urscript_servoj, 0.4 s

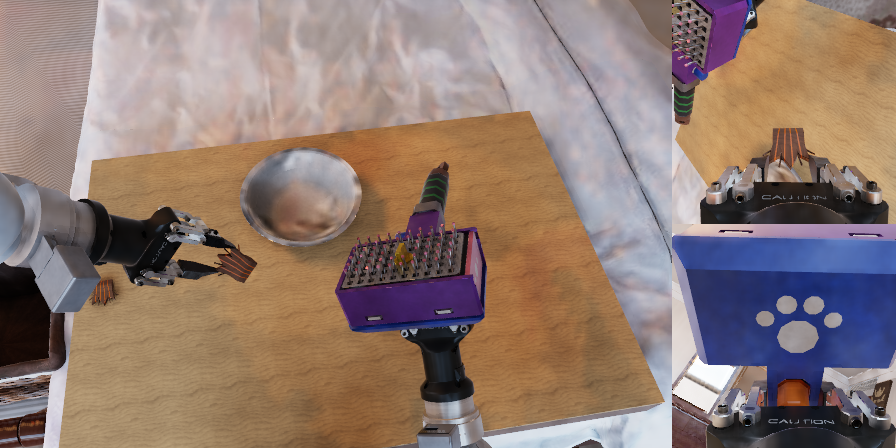R joints -76 55 -5 119 -24 11 47, 429 -121 366, 86 16 49, -7 -91 42, 42. L joints 111 13 -93 -121 -21 -10 58, 407 140 384, 28 -56 -78, -53 59 -61, 40. Camera 86 -6 977, 53 0 -85, 0 -100 0
servoj([-1.3221, 0.9515, -0.0874, 2.0689, -0.4110, 0.1839, 0.8289]) # right
rq_move(149) # right
servoj([1.9384, 0.2241, -1.6251, -2.1189, -0.3735, -0.1749, 1.0116]) # left
rq_move(155) # left

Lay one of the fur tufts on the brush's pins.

rq_move(183) # right
servoj([1.9110, 0.4151, -1.6805, -2.0665, -0.3841, -0.2190, 1.0130]) # left
rq_move(189) # left
